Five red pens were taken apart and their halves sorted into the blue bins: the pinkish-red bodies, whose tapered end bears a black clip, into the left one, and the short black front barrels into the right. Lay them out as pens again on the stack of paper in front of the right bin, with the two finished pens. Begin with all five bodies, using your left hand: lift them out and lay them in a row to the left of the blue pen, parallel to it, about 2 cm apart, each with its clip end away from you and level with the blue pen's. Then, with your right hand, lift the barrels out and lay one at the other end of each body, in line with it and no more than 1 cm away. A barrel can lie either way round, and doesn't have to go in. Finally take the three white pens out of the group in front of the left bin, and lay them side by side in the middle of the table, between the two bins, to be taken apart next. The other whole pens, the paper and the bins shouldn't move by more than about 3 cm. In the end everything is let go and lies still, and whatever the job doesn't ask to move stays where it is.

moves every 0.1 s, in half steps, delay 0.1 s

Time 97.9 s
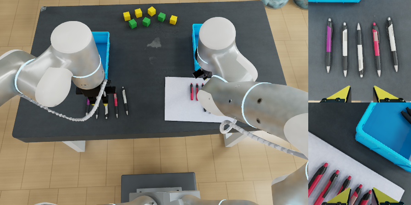C568 R561723372508598519583482553021e582583271 L452712332501600500600499504023e379594248

R525478619485446509500
R521476624486446507500
R520478625489446506500
R518488631490450502500
R520500632491452500500
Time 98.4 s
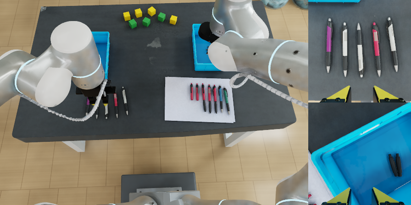C568 R569718401500600505538496592021e604594293 L452712332501600500600499504023e379594248

R513528607493464501500
R511550584496476500500
R507554543496484498500
R503546517496492498500
R498524504
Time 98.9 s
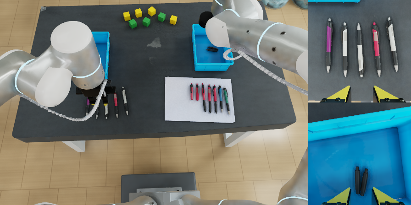C568 R572726417500600500516500599021e604606307 L452712332501600500600499504023e379594248

R498508504
hold
hold
hold
hold
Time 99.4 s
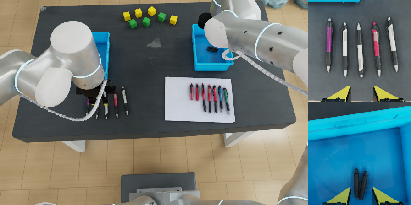C568 R571727418500600500515500599021e603608308 L452712332501600500600499504023e379594248

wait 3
R489508500500498500493
R480514500500498500493
R468536499500496500500
R461554500500494500500
R473558497
R489550495
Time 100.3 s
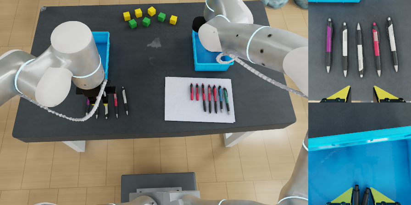C568 R565736418500600500512500599015e600611311 L452712332501600500600499504023e379594248

R498532499
R503522499
R503516499
R503514499
R503512499
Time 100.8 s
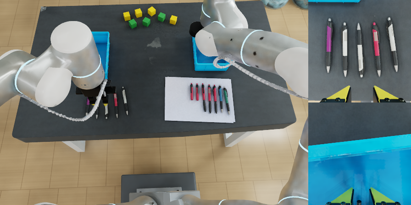C568 R564741418500600500511500599015e598614313 L452712332501600500600499504023e379594248

R503510499
R503506499
R503504499
R509504500
R516502498
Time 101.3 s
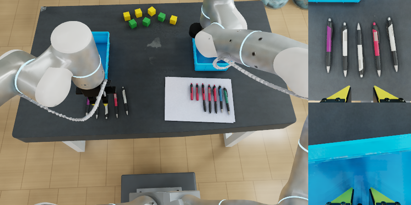C568 R564742418500600500511500599015e598614314 L452712332501600500600499504023e379594248

R523502497
R525500498
R522500499
R522500499
R522500499
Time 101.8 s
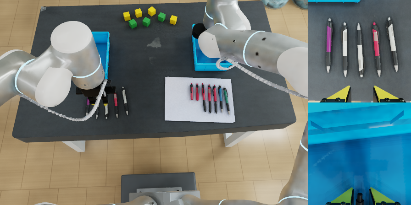C568 R568742418500600500511500599015e600614313 L452712332501600500600499504023e379594248

R523500497
R516502498
R509502500
R504502500500500500485
R503500499500500500485
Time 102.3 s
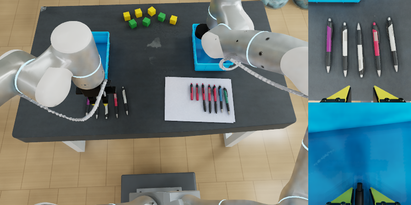C568 R571743417500600500512500599012e601613313 L452712332501600500600499504023e379594248

R503500499500500500491
R503500499500500500491
R502500501500500500491
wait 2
R500496500
R500490500
R500474500
R497458501502502501491
R491432491502514501491
